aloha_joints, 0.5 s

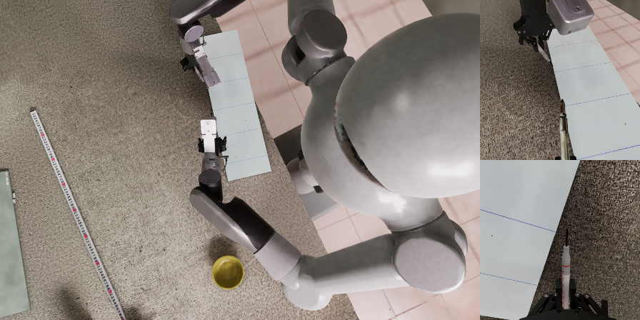R joints -71 63 54 -112 -18 -4 71, 206 -502 57, 6 -2 -100, 100 7 6, 8. L joints -51 0 77 -75 -13 30 -52, 263 -246 68, -27 -66 -70, -92 40 -3, 12. Camera 282 -6 996, -7 -14 -99, -89 45 0
[-0.888, 0.004, 1.347, -1.307, -0.226, 0.527, -0.913, 0.17, -1.241, 1.091, 0.944, -1.962, -0.311, -0.062, 1.239, 0.12]

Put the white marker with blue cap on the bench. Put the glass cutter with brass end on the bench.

[-0.856, 0.005, 1.313, -1.237, -0.228, 0.545, -0.843, 0.00, -1.180, 1.295, 0.818, -1.791, -0.181, 0.099, 1.178, 0.00]
